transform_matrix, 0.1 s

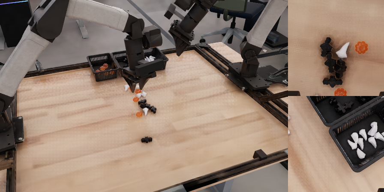R 151 -224 120, 29 46 -84, 84 -54 0, 38. L 47 3 56, -23 -9 -97, -18 98 -4, 32. Camera -727 264 595, 77 -29 -57, -35 -94 0
right matrix: 0.452 0.842 0.293 0.151 0.709 -0.539 0.456 -0.224 0.542 0.001 -0.841 0.120; gripper: 0.038
left matrix: -0.956 -0.182 -0.231 0.047 -0.166 0.982 -0.086 0.003 0.242 -0.043 -0.969 0.056; gripper: 0.032

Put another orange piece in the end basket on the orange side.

right matrix: 0.452 0.842 0.293 0.151 0.709 -0.539 0.455 -0.224 0.541 0.001 -0.841 0.119; gripper: 0.039
left matrix: -0.952 -0.201 -0.231 0.046 -0.195 0.980 -0.045 0.008 0.235 0.002 -0.972 0.038; gripper: 0.031
